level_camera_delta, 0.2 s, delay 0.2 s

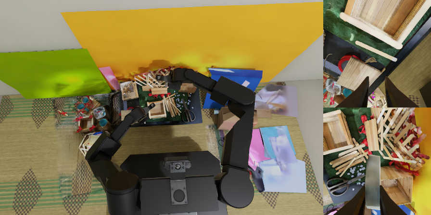R 62 968 508, -13 96 26, 10 -25 96, 18. L -128 1134 364, -1 97 25, 59 20 -78, 22. Camera 1240, 0 94 35, 100 0 0

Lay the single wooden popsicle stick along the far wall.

R548495536508500495482 L501520495504457485497
